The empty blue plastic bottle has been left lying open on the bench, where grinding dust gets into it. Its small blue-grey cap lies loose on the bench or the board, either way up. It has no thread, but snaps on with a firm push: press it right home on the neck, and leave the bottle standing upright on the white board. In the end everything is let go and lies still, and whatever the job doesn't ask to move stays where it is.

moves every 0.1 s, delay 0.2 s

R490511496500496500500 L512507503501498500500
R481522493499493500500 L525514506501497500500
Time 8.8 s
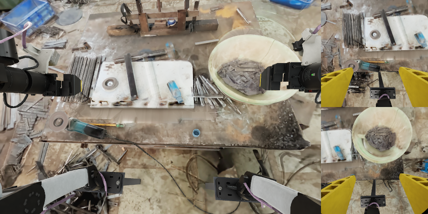C563 R578595313504587550600501491095 L411596322502587549600502493095

R472530489499489499500 L535518508502495500500
R478517493501491499500 L523509507504493500500
R479515494503491498500 L520506509506490500500
R479517495503491498500 L522507510507489500500
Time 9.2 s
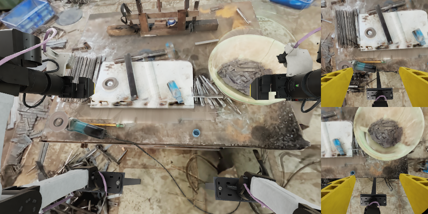C563 R573604310500589546600502498095 L420602323503589546599502490095

R472526492502488498500 L530512510506490500500
R480518494502491499500 L521508508505491500500
R480517496502492499500 L519507510506490500500
R478519496503491499500 L522510512506490500500
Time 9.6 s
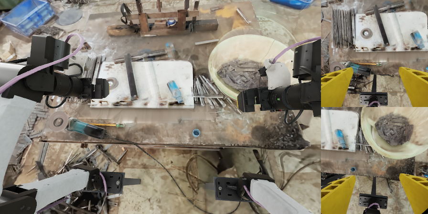C563 R565612307496589545600501508095 L430607325500588548600503495095

R472526492502489499500 L530517513505490500500
R480518494502493500500 L522514511503491500500
R481517496502494500500 L521513513504490500500
R478519496502493500500 L523513513505490500500
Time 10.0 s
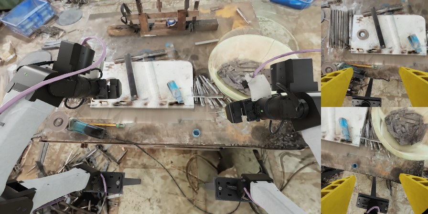C563 R558619305492590544598500519095 L437610326498586551600503499095

R472527492501490500500 L531517512505490501500
R480519494501494500500 L523514510503492501500
R480518496502494500500 L521514511504491501500
R478519496503494500500 L523513511505490500500
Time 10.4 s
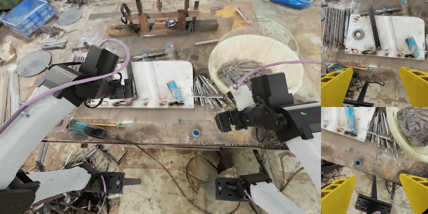C563 R550629301487590541595500531095 L448616329495585552600503504095

R473526492501491501500 L530517512505490501500
R480519495501494501500 L523514509504492501500
R480518497502495501500 L522512511504492500500
R477520497502494501500 L524508512506491500500
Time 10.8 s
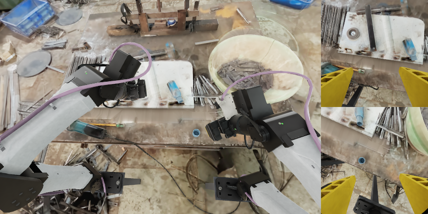C563 R544636299484591539592499539095 L456621331492584553600503509095

R472527493501491501500 L532511513506491500500
R480519495501494501500 L526508511505493500500
R479520497501494501500 L524507511506492500500
R476522497501494501500 L525506512506492500500
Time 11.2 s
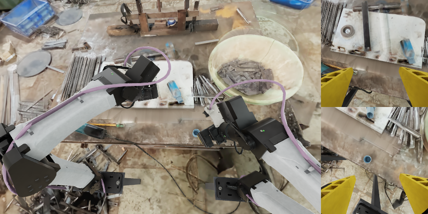C563 R537644296481591536588500548095 L465627333489584553599504514095

R471530493500491500500 L533509514506492500500
R479522495500494500500 L526508510505493500500
R488509501 L524509510505493501500
R494498506503501502500 L526509511505492501500
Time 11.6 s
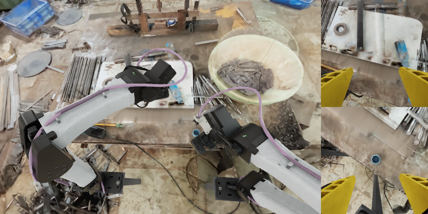C563 R529654292478592532582500558095 L476633336486583555598503520095

R497497504503502502500 L533512513506492501500
R498499502 L535518510504492502500
L532519508504491503500
L529516508504491503500
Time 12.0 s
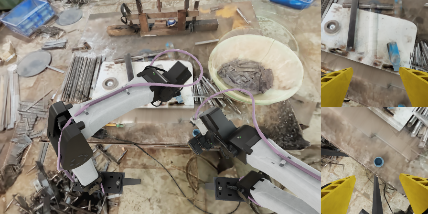C563 R526655293476591534581500558095 L487638339485581557597501525095

L517510506503493504500
L511508504503494504500
L508507503502494505500
L509507503502495505500
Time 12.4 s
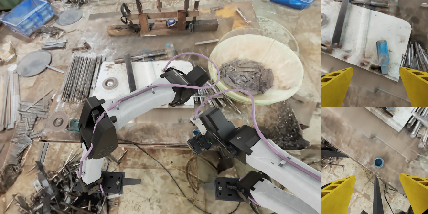C563 R526655293476591534582500558095 L499644342483580558595498530095

L509508502502496505500
L504508499501496506500
L501506500501497506500
L500504500501497506500
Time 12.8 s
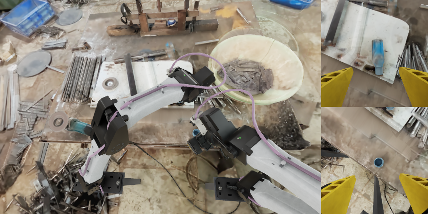C563 R526655293476591535582500557095 L504646343481579559594497534095

L500505500501497506500
L501505500501498506500
L501506499501498506500
L497505498501498506500
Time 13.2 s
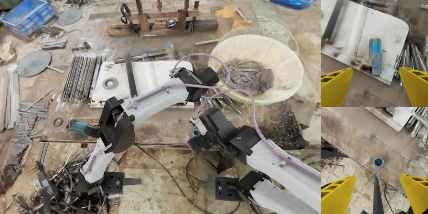C563 R526655293476591535582500557095 L507647344480579558593497536095

L495502499501499506500
L493501499501499506500
L493501499501499506500
L494501499501499506500
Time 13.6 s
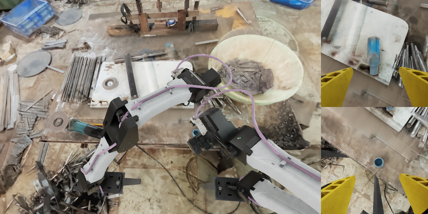C563 R526655293476591535582500557095 L508649344480578559593497537095

L494501499500499506500
L495501499500500505500
L496501499500500504500
L497501499
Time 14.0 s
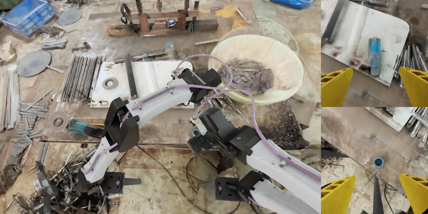C563 R526655293476591535582500557095 L508649344477578559593499537095

hold
hold
hold
hold
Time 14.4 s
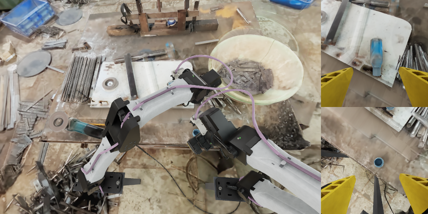C563 R526655293476591535582500557095 L507649344475577559593502537095

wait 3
R500511506499500500466 L498513507500501499481
R499521511499500500466 L495525513500501499481
R498527515500500500482 L493533517500501500490
R498520515 L495523517
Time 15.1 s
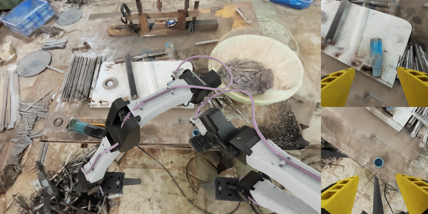C563 R526656293476591534582500558071 L507651344475577559593502537081

R494514516503499502500 L497519519501501497500
R492512517503499503500 L498518517500501497500
R492515514 L497519514
R494514511 L497519513
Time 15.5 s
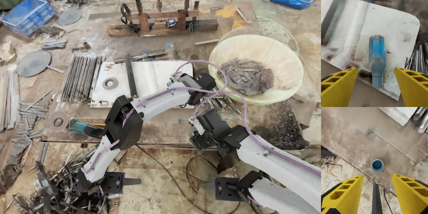C563 R527663295478592533582499557061 L505658347475576559593503536076

R494511510 L497517510
R494508510 L497515508
R495508509 L497514507
R496509507 L497514507
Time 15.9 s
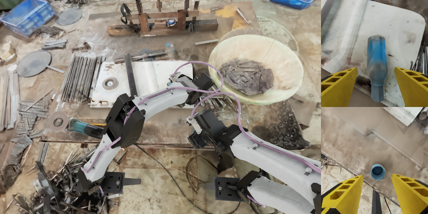C563 R525668298478592534582499558061 L504662351475576560593503536076

R496509507 L497515507
R497508506 L497514506
R497505505 L497512504
R498503504 L498508503
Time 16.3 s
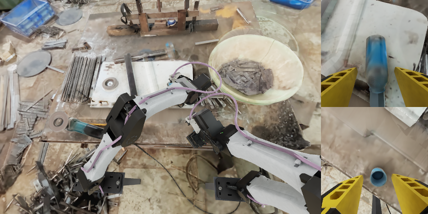C563 R524671299478591534582499558061 L504665352475576560593502536076

R499503502 L498507502
R499503502 L498507502
R500503501 L498507502
R500502501 L498506501
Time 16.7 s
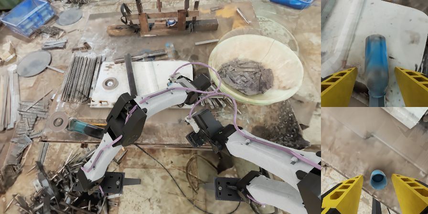C563 R523671300477591535582499558061 L503666353475576560593502536076

L499504500
L500502499
hold
hold
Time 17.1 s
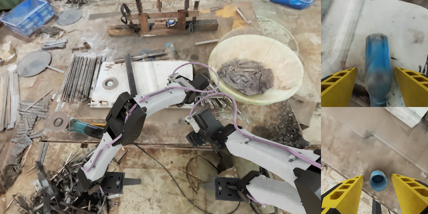C563 R523672300476591534582500558061 L503667353476577559593502536076

R500500500500500500460 L500499500501500500460
R500500500500500500460 L500499500501500500460
R500500500500500499460 L500499500501500500460
R500500500500500499470 L500498500501500501460
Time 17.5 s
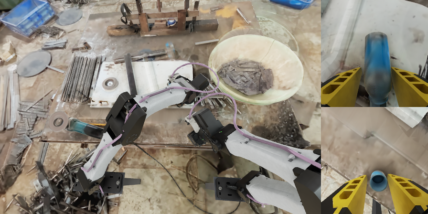C563 R523672300476591534581500558043 L503668353476578558593502536058

R500500500500500500470 L500498500501500501462
R500500500500500500470 L500498500501500500462
L500498500500500500462
hold
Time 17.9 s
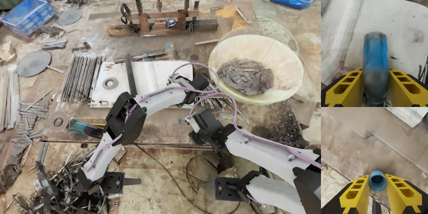C563 R523672300476591534581500558031 L503668353476578559593502535039

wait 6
L501498501
L501498501
L501498501
L501498501
L501498501
L501498501
R500480501495504504490 L500479500496497495490
R499460502490508509490 L500459500491494490490
R497446506485511514490 L497453500487491484490
R495442507483513517490 L491459498484488482490
R496452500478512517490 L484476491480488483490
R497460494475512516490 L484481487479488483490
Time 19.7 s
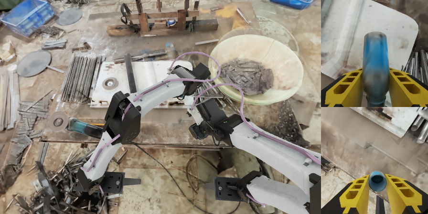C563 R523663304472591531584507553031 L505658355482582555592495538039

R496466493474512517490 L489483487480489482490
R495467493474512517490 L493483488481489480490
R494468494475512518490 L496483489481488479490
R493468495475512518490 L497484489481488479490
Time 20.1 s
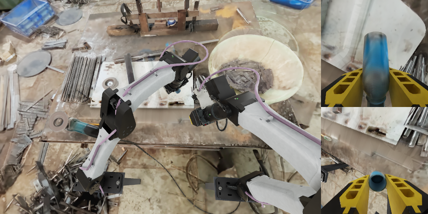C563 R522647310459589520587531537031 L500653355490593535585489551039

R493469495475512519490 L498483490481488478490
R493468496476513519490 L498487489481489479490
R492467496476513519490 L498490489480489479490
R491466497476513520490 L499488490481489478490
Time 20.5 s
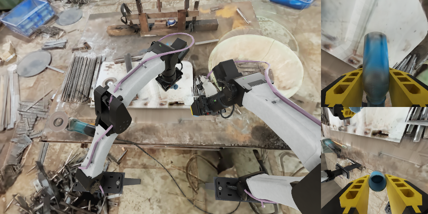C563 R522638312447585509584551518031 L497650354505598519576484563039

R491466499476513520490 L501487491481488478490
R492466499476513520490 L502487491481488477490
R492466499476513520490 L502487489481488478490
R492465499476513520490 L501488489480489477490
